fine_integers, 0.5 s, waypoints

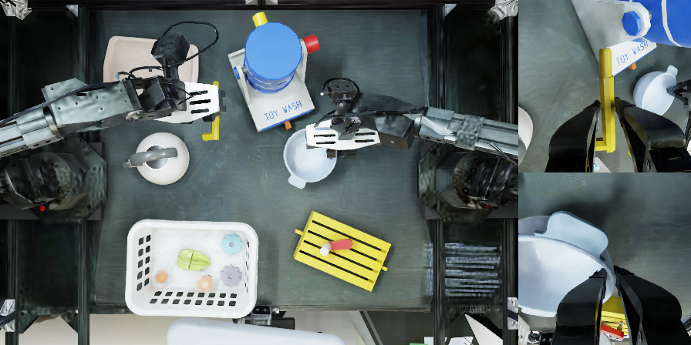R 60 -162 66, -25 -2 -97, 3 -100 1, 5. L 139 98 171, 13 -45 -88, 1 -89 45, 13. Camera 8 16 870, 1 -1 -100, 0 -100 1
5963,-16232,6571,31008,487,-3995,480,13865,9803,17112,26687,503,1778,1310

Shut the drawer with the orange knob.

7569,-14221,4820,31012,1881,-4014,0,20041,9785,15294,25821,4877,1289,0
